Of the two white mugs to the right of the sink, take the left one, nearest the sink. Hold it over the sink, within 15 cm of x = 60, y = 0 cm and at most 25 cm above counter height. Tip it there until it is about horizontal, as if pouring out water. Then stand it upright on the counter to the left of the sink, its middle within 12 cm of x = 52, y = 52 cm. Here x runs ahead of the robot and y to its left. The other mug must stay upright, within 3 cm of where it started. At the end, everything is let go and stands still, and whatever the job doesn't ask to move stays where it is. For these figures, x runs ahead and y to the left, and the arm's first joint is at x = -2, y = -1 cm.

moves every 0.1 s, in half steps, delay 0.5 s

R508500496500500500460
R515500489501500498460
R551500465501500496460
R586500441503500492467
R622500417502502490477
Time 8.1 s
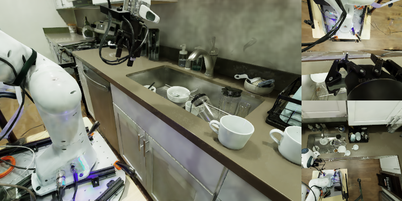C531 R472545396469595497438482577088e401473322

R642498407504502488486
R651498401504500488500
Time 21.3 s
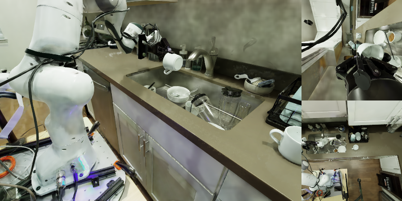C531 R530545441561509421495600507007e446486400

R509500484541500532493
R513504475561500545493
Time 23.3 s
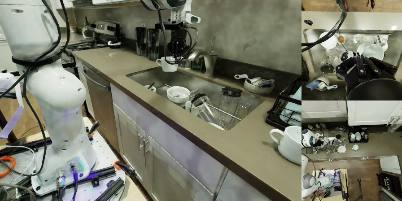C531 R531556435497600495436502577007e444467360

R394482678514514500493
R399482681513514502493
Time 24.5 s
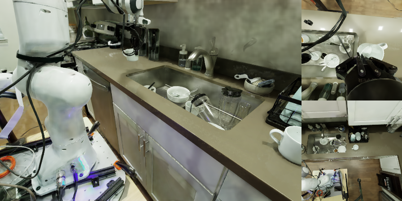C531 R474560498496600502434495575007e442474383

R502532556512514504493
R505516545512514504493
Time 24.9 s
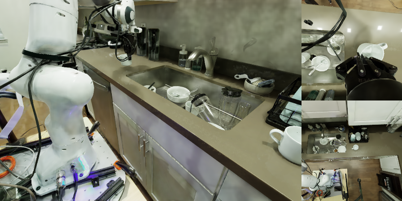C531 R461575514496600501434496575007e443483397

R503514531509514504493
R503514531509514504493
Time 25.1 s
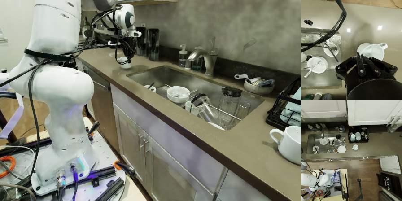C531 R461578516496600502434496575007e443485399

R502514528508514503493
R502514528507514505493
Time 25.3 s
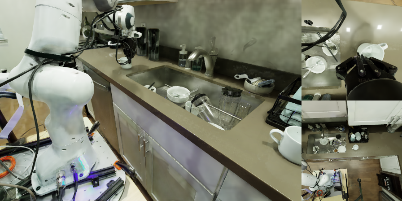C531 R461579517496600503434495575007e443486400

R502514526507514505493
R501512523507510505493
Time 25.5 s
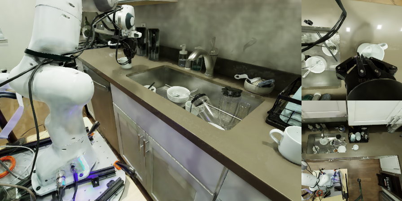C531 R461579517496600503434495575007e443486400

R500512517504508505493
R498510513502506504493
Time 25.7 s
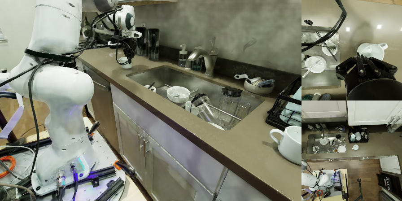C531 R461579518496600503434495575007e443486400

R499508509502504504493
R498508506
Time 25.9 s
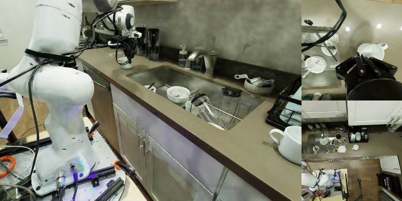C531 R461579519496600504435494576007e443486400

R498508503
R496508502
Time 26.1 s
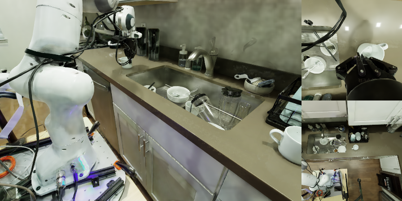C531 R462579520496600506437493577007e444486400

R496508502
R496508502
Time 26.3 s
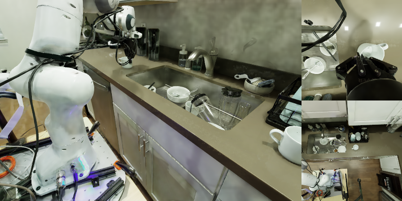C531 R462579520496600506438493578007e444486400

R496508502
R497508500
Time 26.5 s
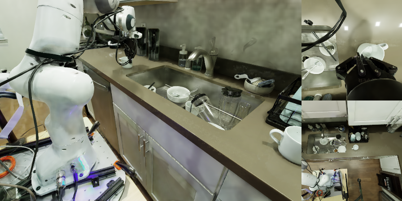C531 R462579521496600507438492578007e444487401

R497508500
R497508500
R497508500
R497508500
R497508500499502504540
R497506500499502504540
R497506500499502504540
R496494502500500503540
R496474502502500501540
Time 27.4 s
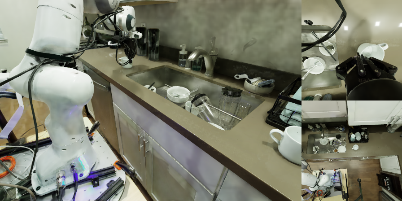C531 R462579521496600507438492578007e444487401

R496464502503500500540
R499440494502500501540
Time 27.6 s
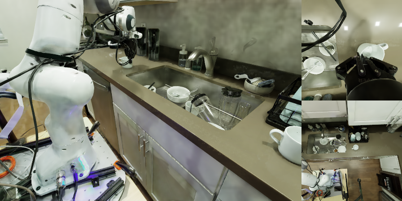C531 R462580521496600507438492578013e444487401

R500418486500500500534
R502390480497498500524
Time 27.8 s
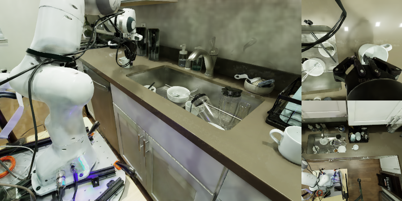C531 R462583521495600506439492579031e445488402

R501372474496498499515
R500378473497498500506
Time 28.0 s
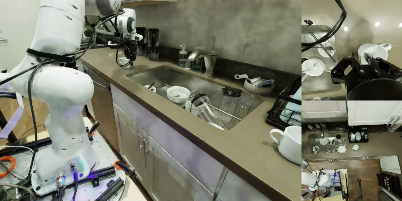C531 R462582522495600507439492579049e445488402

R500392473
R498426474
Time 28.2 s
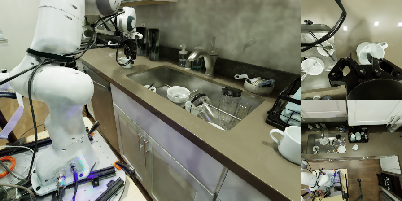C531 R462578523495600508439490579072e444487401

R499452477
R497474480494498501500
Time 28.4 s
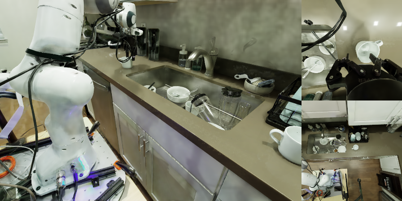C531 R463572523495600508439490579084e444486400

R497486480494498501500
R495488482494498501500
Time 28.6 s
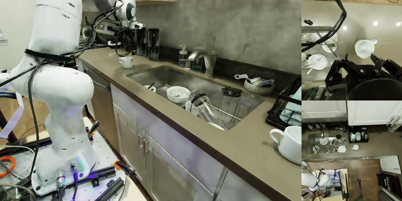C531 R463563522495599509439490579087e444485399

R497490483
R497490483
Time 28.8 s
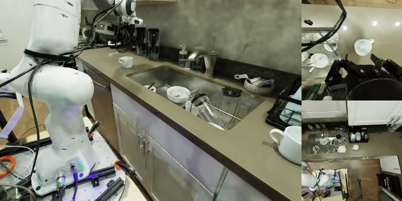C531 R463558522495599509440490579087e443484398

R496490485
R496490488
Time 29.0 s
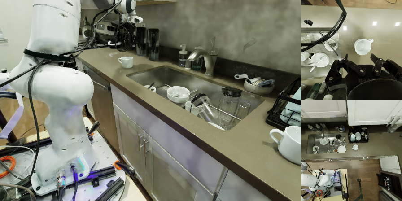C531 R463557521495599509440490579087e443484397

R497492490
R500494493
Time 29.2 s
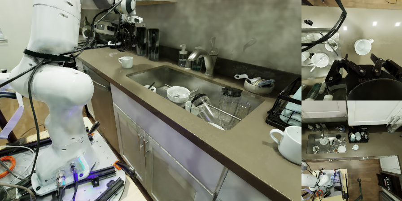C531 R463557521495599509440490579087e443484397

R499496494
R501498496
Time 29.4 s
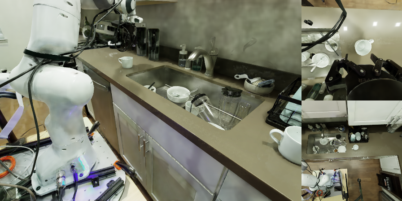C531 R463557521495600508440491579087e443484397

hold
hold
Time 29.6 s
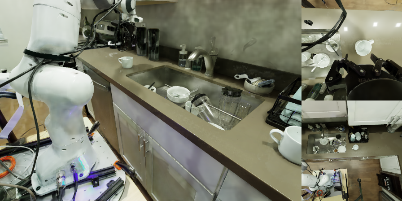C531 R463556520495600507440491579087e443484397

hold
hold
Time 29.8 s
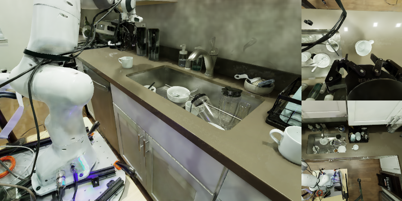C531 R463556520495600507439491579087e443483397

hold
hold
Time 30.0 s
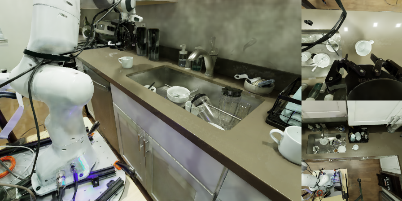C531 R463555520495600507439491579087e443483397

hold
hold
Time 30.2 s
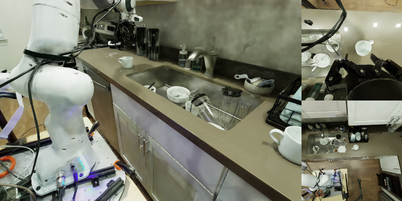C531 R463555520495600507439491579087e443483397

hold
hold
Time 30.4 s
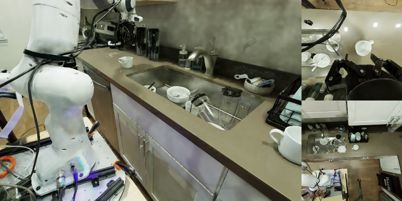C531 R463555520495600507439491579087e443483397

hold
hold
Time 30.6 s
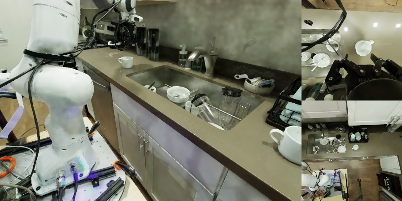C531 R463555520495600507439491579087e443483397

hold
hold
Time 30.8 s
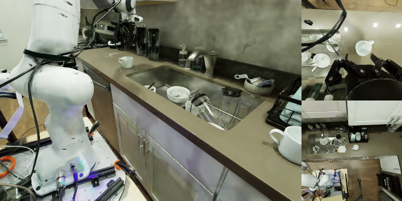C531 R463555519494600506439492579087e443483397

hold
hold
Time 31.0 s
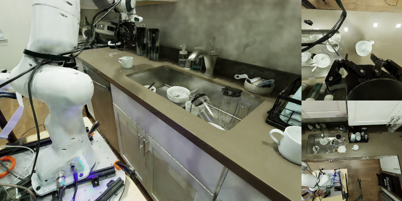C531 R463555519494600506439492579087e443483397

hold
hold
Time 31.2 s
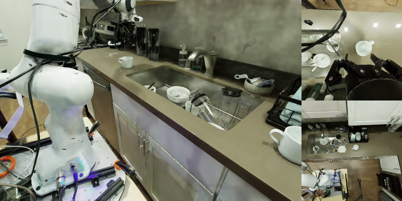C531 R463555519494600506439492579087e443483397

done
